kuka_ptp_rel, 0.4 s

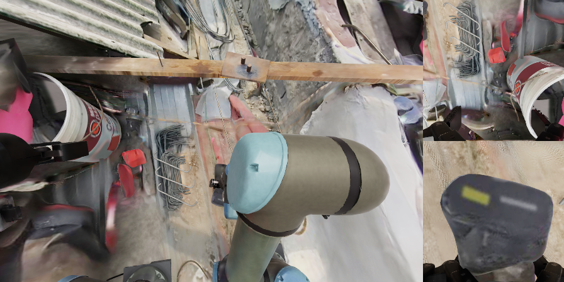R joints 81 -56 147 -179 -87 4, 333 -117 -40, -4 6 -100, 21 98 5, 80. L joints 73 -126 112 -102 -81 -15, 374 278 517, 46 3 -89, -1 100 2, 88. Camera 209 10 887, 38 -10 -92, -12 -99 6

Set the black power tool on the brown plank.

R: PTP_REL {A1 -4.62, A2 -22.07, A3 -2.76, A4 24.06, A5 0.32, A6 6.16}
R: GRIP(39.1)
